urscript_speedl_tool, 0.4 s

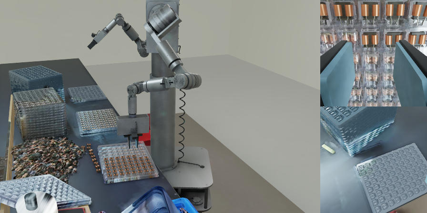R -479 481 2571, -72 69 6, 5 -3 100, 82. L -133 795 1632, -1 100 -1, -97 -1 -25, 28. Base. Camera 885, 0 34 94, 100 0 0

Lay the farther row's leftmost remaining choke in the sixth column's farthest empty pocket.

speedl(in_tool([0.004, -0.005, -0.002, 0.02, 0.01, 0.00]), a=5) # right
rq_move(0) # right
speedl(in_tool([0.000, 0.001, -0.054, 0.00, 0.00, 0.00]), a=5) # left
rq_move(168) # left
set_base([0.000, 0.000, 0.000])
